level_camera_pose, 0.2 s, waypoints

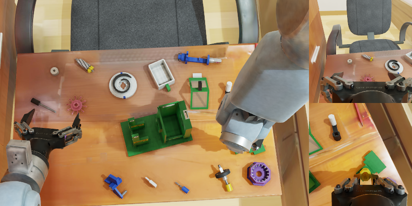R 214 1051 236, 17 98 5, 91 -14 -40, 25. L -227 968 294, 9 60 79, 99 -2 -10, 104. Camera 1099, 0 95 31, 100 0 0
R554763309517598505591486460025 L443742324509560579599498490104

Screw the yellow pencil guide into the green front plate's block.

R554763309517599504591486460015
